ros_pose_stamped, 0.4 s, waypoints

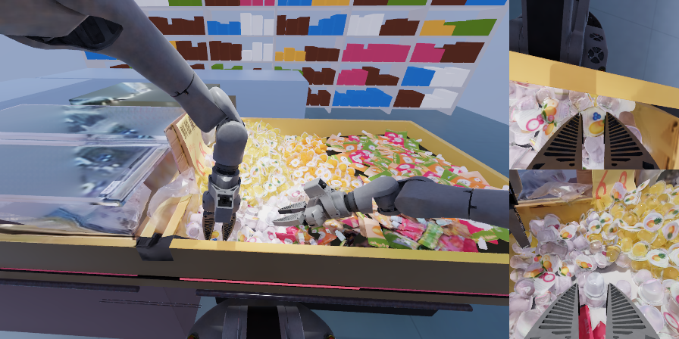R 397 -63 74, 33 74 -59, 91 -42 -1, 49. L 288 140 96, -9 19 -98, -14 97 20, 38. Base. Camera -119 26 610, 84 0 -55, 0 -100 0
right_pose: {position: {x: 0.3967, y: -0.0632, z: 0.0743}, orientation: {x: -0.751, y: -0.479, z: -0.381, w: 0.248}}
right_gripper: {position: 0.0491}
left_pose: {position: {x: 0.2880, y: 0.1401, z: 0.0958}, orientation: {x: 0.072, y: -0.992, z: -0.096, w: 0.040}}
left_gripper: {position: 0.0381}
base: {forward: 0.0000, left: 0.0000, turn_left: 0.000}

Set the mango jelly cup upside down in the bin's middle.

right_pose: {position: {x: 0.3892, y: -0.0883, z: 0.1346}, orientation: {x: -0.786, y: -0.391, z: -0.328, w: 0.350}}
right_gripper: {position: 0.0503}
left_pose: {position: {x: 0.3079, y: 0.1000, z: 0.1591}, orientation: {x: -0.065, y: -0.996, z: 0.005, w: -0.067}}
left_gripper: {position: 0.0345}
base: {forward: 0.0000, left: 0.0002, turn_left: 0.000}
